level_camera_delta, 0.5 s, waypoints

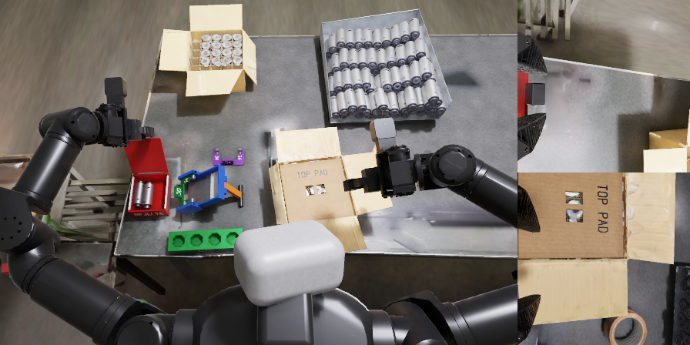R 268 914 431, -4 94 33, 99 0 12, 69. L -374 962 633, -2 86 50, 100 0 4, 42. Camera 1153, -1 89 46, 100 1 0

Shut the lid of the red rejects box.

R500500499500500500501 L500502500500499500481
